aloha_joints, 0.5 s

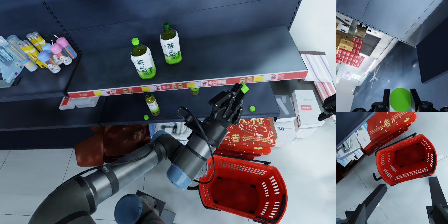R joints -71 -80 -78 -110 107 32, 397 -235 179, -3 27 -96, -24 -94 -25, 88. L joints -109 -85 -133 56 88 -116, 423 13 225, 90 -32 31, -12 49 86, 29. Camera 71 0 674, 42 35 -83, 38 -91 -19
[-1.895, -1.477, -2.322, 0.970, 1.529, -2.016, 0.33, -1.247, -1.391, -1.359, -1.918, 1.861, 0.560, 1.00]

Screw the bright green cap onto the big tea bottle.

[-1.895, -1.477, -2.322, 0.970, 1.529, -2.016, 0.00, -1.223, -1.839, -0.798, -2.468, 2.280, 0.860, 1.00]
